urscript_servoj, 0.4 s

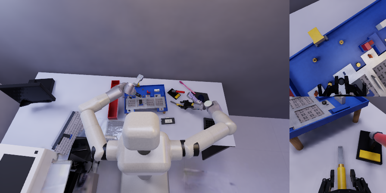R joints 68 62 -114 -60 71 -22 47, 468 -340 40, 42 70 -58, 86 -51 0, 35. L joints -82 28 93 -80 -119 51 38, 536 47 111, 36 -21 -91, -51 -86 0, 13. Camera -182 1 1288, 51 -1 -86, -3 -100 0
servoj([1.1932, 1.0740, -1.9870, -1.0525, 1.2420, -0.3905, 0.8140]) # right
rq_move(126) # right
servoj([-1.4321, 0.4921, 1.6192, -1.4010, -2.0841, 0.8869, 0.6649]) # left
rq_move(207) # left

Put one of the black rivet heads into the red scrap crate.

rq_move(123) # right
servoj([-1.4766, 0.6414, 1.6088, -1.3713, -2.0593, 0.9928, 0.5750]) # left
rq_move(255) # left
